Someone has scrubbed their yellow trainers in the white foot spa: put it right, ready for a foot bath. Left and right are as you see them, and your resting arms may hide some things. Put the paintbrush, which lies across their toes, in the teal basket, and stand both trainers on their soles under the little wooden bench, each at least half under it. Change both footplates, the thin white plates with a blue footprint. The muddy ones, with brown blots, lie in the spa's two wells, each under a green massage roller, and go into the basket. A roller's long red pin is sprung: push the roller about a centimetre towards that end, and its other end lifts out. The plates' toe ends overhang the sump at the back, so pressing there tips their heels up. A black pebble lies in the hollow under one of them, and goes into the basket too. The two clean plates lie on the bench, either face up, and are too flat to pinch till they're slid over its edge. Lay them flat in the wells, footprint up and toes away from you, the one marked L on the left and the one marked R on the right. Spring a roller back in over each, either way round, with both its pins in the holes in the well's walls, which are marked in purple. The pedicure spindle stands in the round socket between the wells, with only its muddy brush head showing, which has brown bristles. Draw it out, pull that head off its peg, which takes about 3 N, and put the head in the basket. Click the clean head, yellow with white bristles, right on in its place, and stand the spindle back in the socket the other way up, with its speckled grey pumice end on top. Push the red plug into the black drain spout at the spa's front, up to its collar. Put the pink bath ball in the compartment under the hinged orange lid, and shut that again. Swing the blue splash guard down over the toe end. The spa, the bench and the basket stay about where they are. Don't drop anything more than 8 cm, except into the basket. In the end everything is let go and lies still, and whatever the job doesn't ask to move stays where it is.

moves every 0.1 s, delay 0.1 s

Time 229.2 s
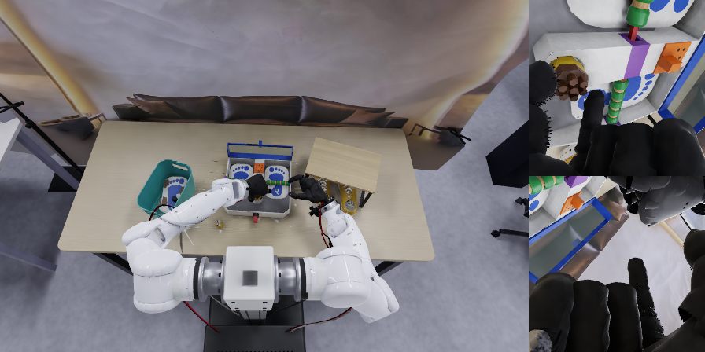C560 R529770391400500499501500400038e589751283 L495797398500600501574500568035e405742324

L502505498
L501506499
L501505498
L501503498
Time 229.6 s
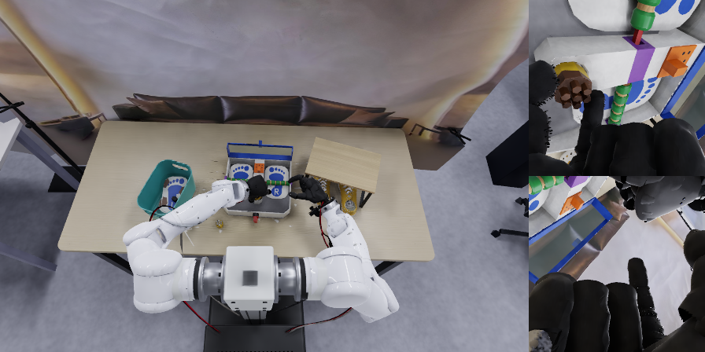C560 R529770391400500499501500400038e589751283 L495799398500600501574500568035e406742324

L502501499
L502500499
L502500499
L502500499499500499495
L502500499499500499495
L500500499500500500495
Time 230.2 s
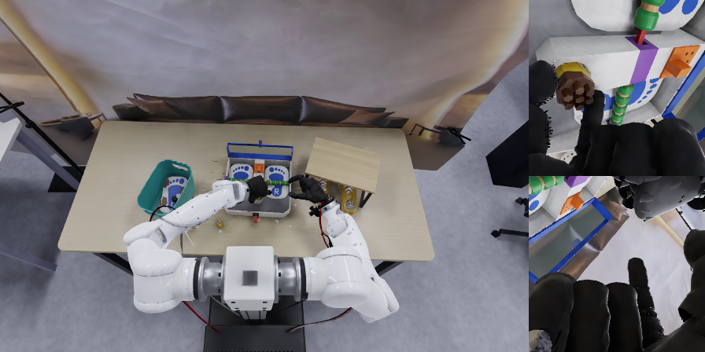C560 R529770391400500499501500400038e589751283 L495800398500600500574500568034e406743324

L500499500500500500495
L500499500500500500495
L500500501500500500495
L500500501500500500495
